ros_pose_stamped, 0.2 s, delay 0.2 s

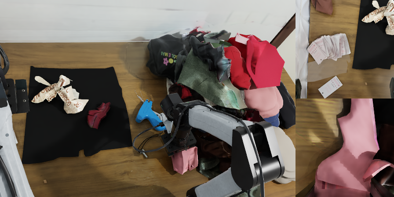R 207 -249 27, -7 -23 -97, 11 -97 22, 50. L 278 279 313, 49 0 -87, 1 -100 1, 98. Camera -102 201 872, 49 -38 -78, -28 -92 27
right_pose: {position: {x: 0.2067, y: -0.2489, z: 0.0272}, orientation: {x: 0.991, y: 0.049, z: -0.041, w: 0.115}}
right_gripper: {position: 0.0500}
left_pose: {position: {x: 0.2781, y: 0.2790, z: 0.3131}, orientation: {x: 0.968, y: 0.008, z: 0.253, w: 0.003}}
left_gripper: {position: 0.0982}

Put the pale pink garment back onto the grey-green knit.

right_pose: {position: {x: 0.2168, y: -0.2448, z: 0.0820}, orientation: {x: 0.993, y: 0.045, z: -0.012, w: 0.111}}
right_gripper: {position: 0.0026}
left_pose: {position: {x: 0.2782, y: 0.2791, z: 0.3132}, orientation: {x: 0.967, y: 0.008, z: 0.253, w: 0.003}}
